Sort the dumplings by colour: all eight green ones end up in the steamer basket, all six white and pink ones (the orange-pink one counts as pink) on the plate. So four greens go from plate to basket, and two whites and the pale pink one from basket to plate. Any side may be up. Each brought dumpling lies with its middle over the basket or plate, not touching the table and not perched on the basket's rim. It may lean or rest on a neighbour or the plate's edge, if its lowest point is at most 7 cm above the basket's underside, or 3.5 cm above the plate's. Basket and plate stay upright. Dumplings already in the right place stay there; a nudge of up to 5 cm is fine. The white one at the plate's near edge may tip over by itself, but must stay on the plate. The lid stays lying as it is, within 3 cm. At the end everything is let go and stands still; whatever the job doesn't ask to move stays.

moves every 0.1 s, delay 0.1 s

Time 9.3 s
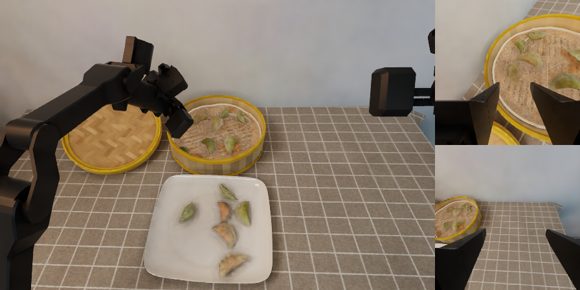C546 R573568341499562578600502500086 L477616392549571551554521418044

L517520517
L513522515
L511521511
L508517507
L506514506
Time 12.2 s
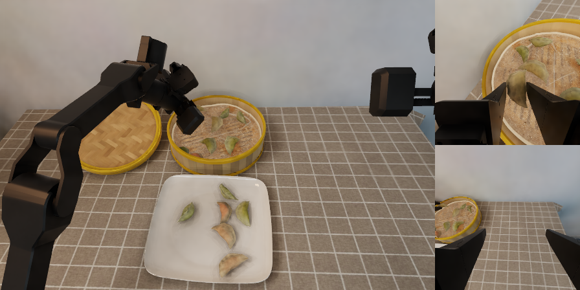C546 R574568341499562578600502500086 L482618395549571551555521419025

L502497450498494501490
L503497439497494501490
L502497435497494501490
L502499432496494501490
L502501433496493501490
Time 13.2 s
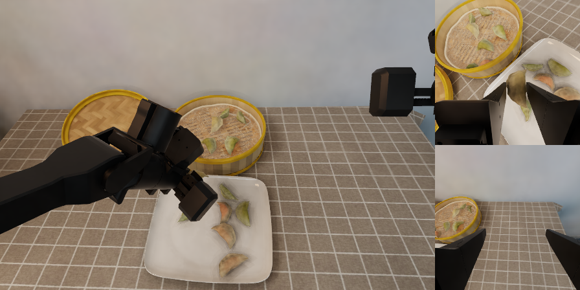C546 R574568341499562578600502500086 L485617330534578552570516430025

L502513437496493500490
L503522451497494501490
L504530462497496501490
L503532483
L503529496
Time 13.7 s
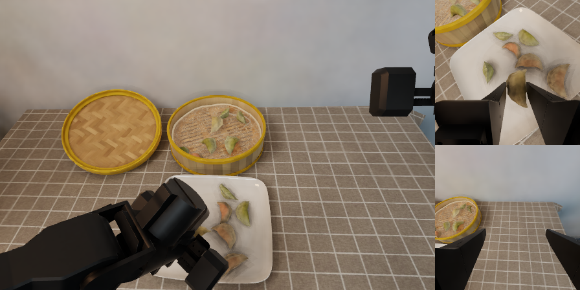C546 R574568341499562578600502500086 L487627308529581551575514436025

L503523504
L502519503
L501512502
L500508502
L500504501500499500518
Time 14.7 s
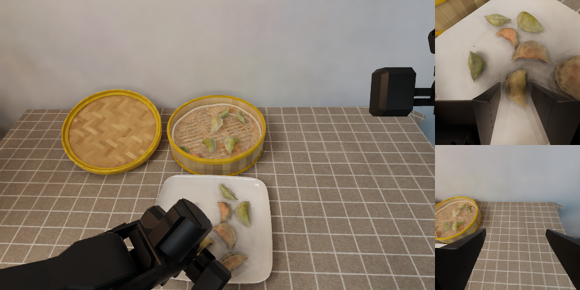C546 R574568341499562578600502500086 L487636309529580552576514436040

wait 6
L499491498
L498481496
L491470505494494502500
L484464514488489503500
L481471525483484502500
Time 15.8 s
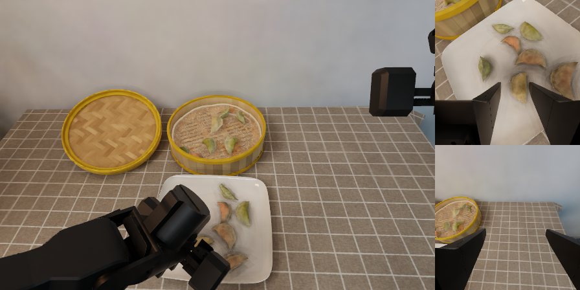C546 R574568341499562578600502500086 L485627310525583549578512439040

L481484530481482502500
L487492525485485501500
L492495516490490500500
L497499506495496499500
hold
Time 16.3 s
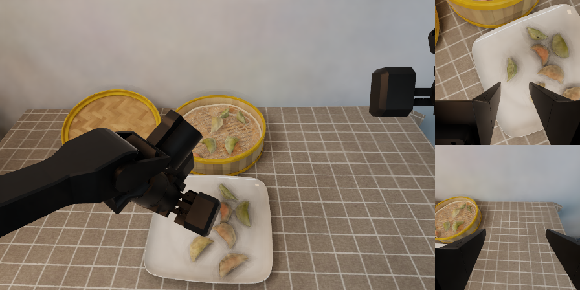C546 R574568341499562578600502500086 L478620321514593533590502457040

hold
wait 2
L501506503500501500500
L503512506
L505523511500503500500
L507530513500503500500
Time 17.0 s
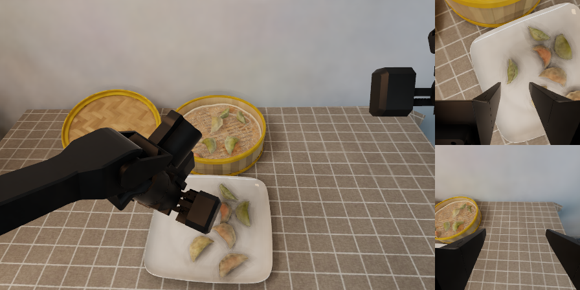C546 R574568341499562578600502500086 L479624323514594532590501457040

L505530511
L504525507
L503519505
L502516503
L502510502
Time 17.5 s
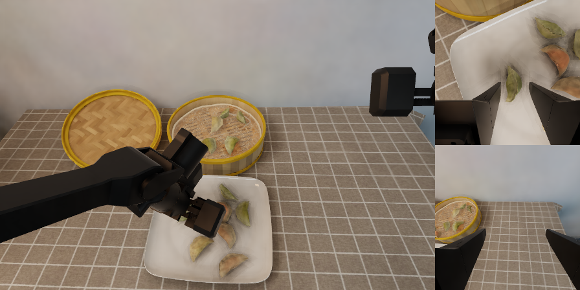C546 R574568341499562578600502500086 L481636327515594532589501455040

L501506501
L501503500500501500492
L500501500500501500492
L500501499500501500485
L500501500500500500485
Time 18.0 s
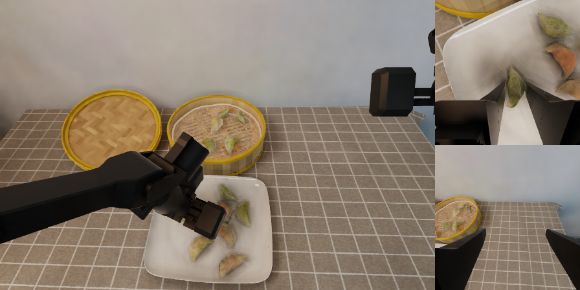C546 R574568341499562578600502500086 L481639328515594532589501455026

L500501499500500500485
L500500500500500500487
L499492499500500500488
L499484498500500500492
L498471496500500500492
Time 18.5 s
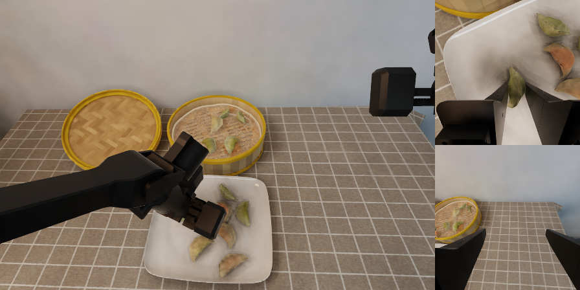C546 R574568341499562578600502500086 L481637327516594531589500454020

L497462494500500500492
L498466495
L498478497
L499490499
L500496499
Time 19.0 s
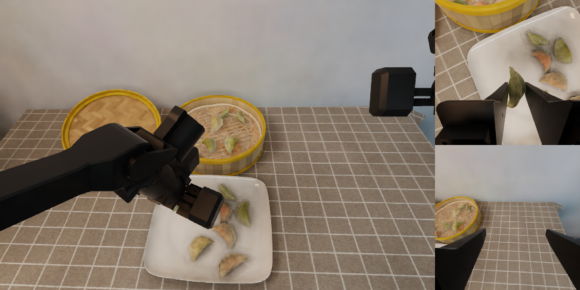C546 R574568341499562578600502500086 L481623326516594531589501454020

hold
hold
L499498509501498499490
L499496519501496499490
L499490539502491498490
L499487555503487497490
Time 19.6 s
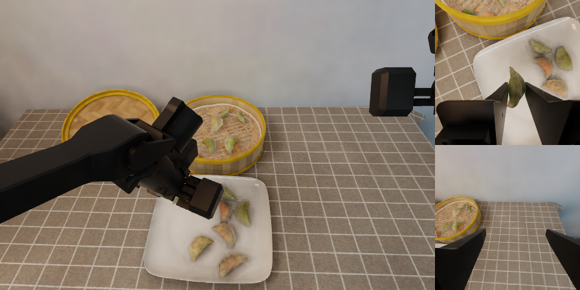C546 R574568341499562578600502500086 L481621331515593533591500458020

L498485566504485496490
L498486569504484497490
L499490563504486497490
L499492557504487498490
L499502553503488498490
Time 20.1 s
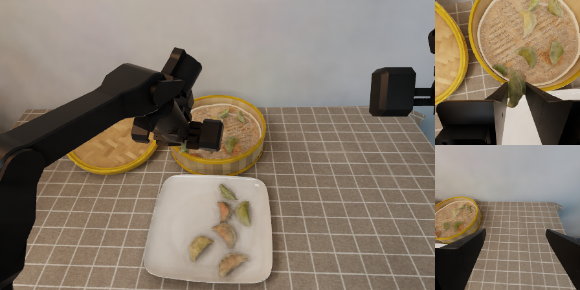C546 R574568341499562578600502500086 L480616363510590543598497482020

L499509553504489498490
L500520538502493498490
L501526523501496500490
L502526511
L502523506
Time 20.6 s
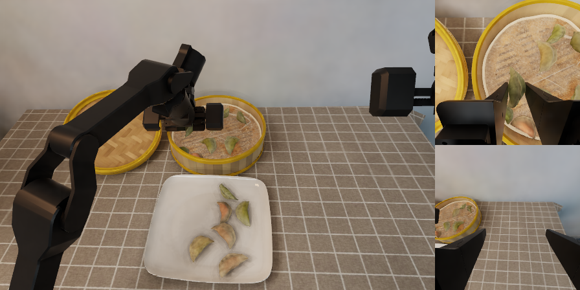C546 R574568341499562578600502500086 L480624382506588547600496495020

L500515502
L500509502
L500504501500500500518
L501502500500500500518
L501502500499500500515
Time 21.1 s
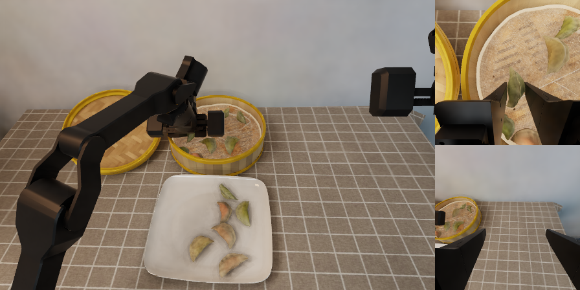C546 R574568341499562578600502500086 L480630383506588547600496495032

hold
hold
hold
hold
hold
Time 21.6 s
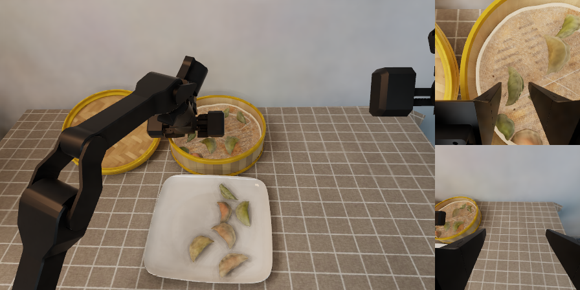C546 R574568341499562578600502500086 L480630383505588547600496495038

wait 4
L500490498
L499481496
L512471495509498499513
L525464495516496498513
L535474498522494498507
L538484501523494499500
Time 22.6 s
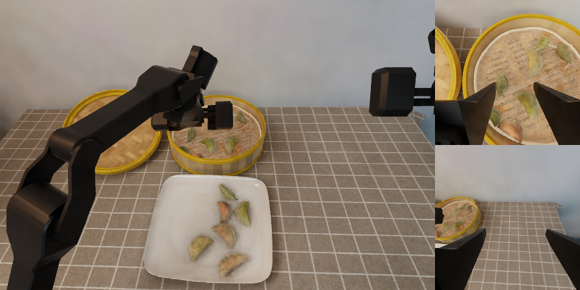C546 R574568341499562578600502500086 L487618381505580559600495498052

L528494501517496499500
L519496500510499498500
L506497501504500498500
L502500500
hold
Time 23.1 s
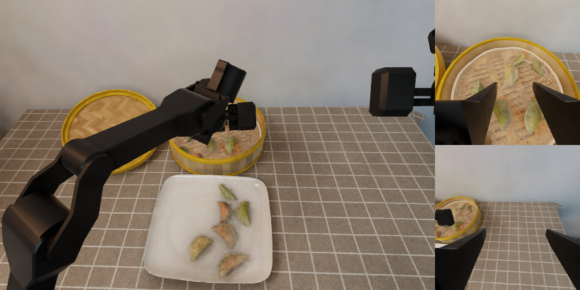C546 R574568341499562578600502500086 L497616382504566575600494501051

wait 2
L500503505499502501500
L500504511497504503500
L500511519496506504500
L500519523496506505500
L501523522498504503500
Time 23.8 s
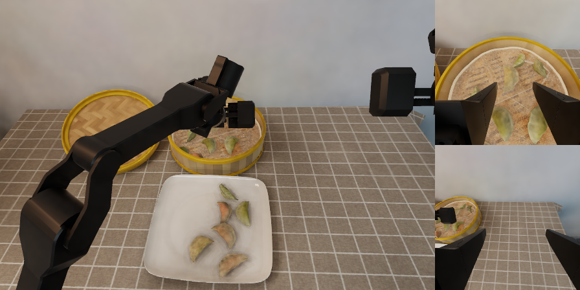C546 R574568341499562578600502500086 L497619387506569572600497495051

L502525518
L502521513
L501517510
L501510507
L501506505
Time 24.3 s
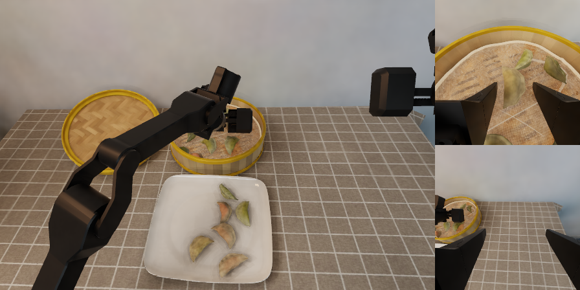C546 R574568341499562578600502500086 L497630394506570571600498493051

L500502502500500500492
L500500501500500500492
L500500500500500500485
L500500500500500500485
L500500500500500500485
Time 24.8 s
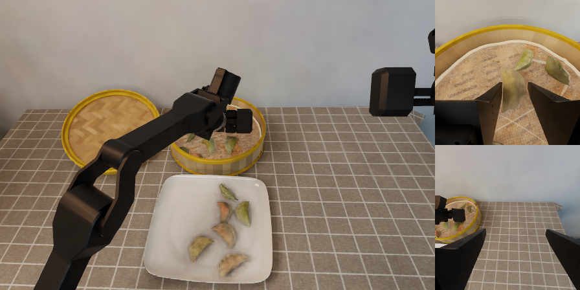C546 R574568341499562578600502500086 L498630395506570571600498493030

L500501500500500500485
L499494498501500500485
L499489496500500500485
L498478493500500500492
L499468490501500500492
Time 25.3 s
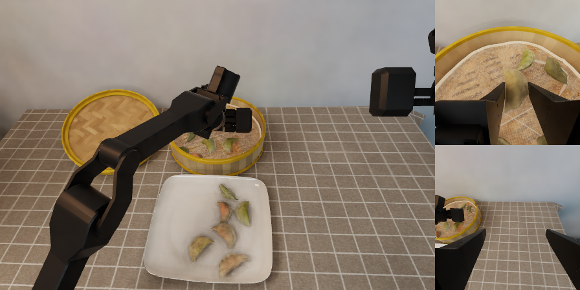C546 R574568341499562578600502500086 L497628394506571571600499493028

L500472491501500499492
L499480495
L499491498
L499497500
hold
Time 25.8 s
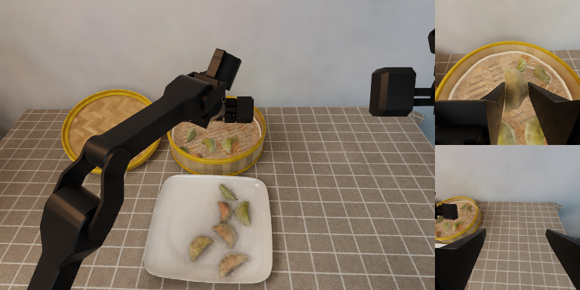C546 R574568341499562578600502500086 L497618391507570571600498492028

hold
L499500490
L497498482499501501490
L494496462497501501490
L492496446496501501490
L491497435495501501490
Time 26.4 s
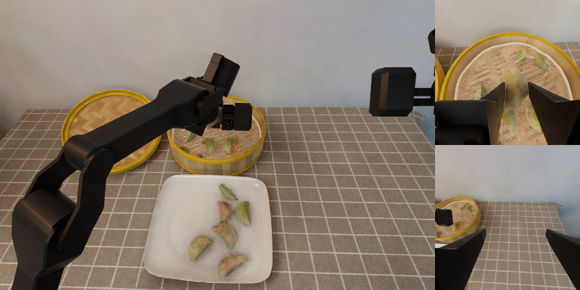C546 R574568341499562578600502500086 L495617380507572569600499491028

L490499432494501501490
L491501435495501501490
L491504440495501501490
L492509449496501501490
L493511455496501501490
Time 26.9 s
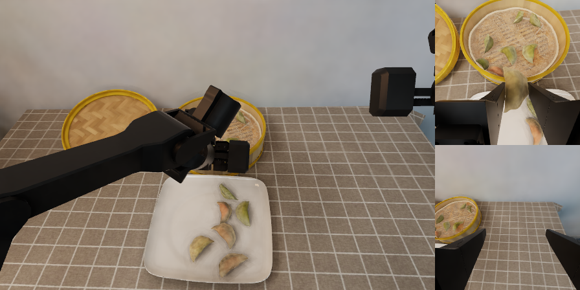C546 R574568341499562578600502500086 L491617348507578563599500489028

L494522462497500500490
L495533466497500500490
L497537483
L499532498
L501523506
